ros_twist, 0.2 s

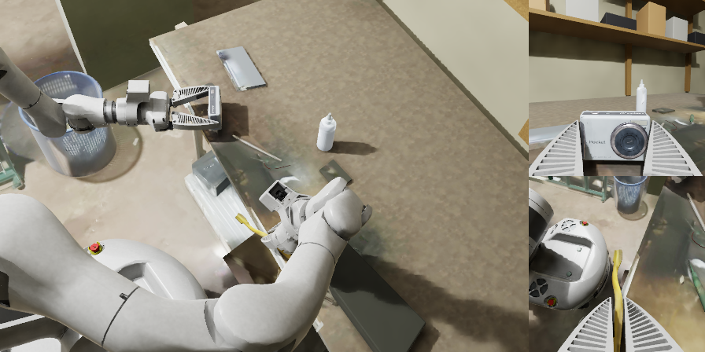R 452 -199 27, -10 42 -90, 97 23 0, 15. L 556 163 55, 83 -56 1, -56 -83 -1, 101. Camera 97 -619 1127, 34 42 -84, 79 -61 1

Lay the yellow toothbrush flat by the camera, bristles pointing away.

right_twist: {linear: {x: 0.003, y: 0.023, z: 0.031}, angular: {x: 0.00, y: 0.00, z: 0.00}}
right_gripper: {position: 0.007}
left_twist: {linear: {x: -0.006, y: 0.005, z: -0.016}, angular: {x: 0.01, y: 0.03, z: 0.00}}
left_gripper: {position: 0.096}
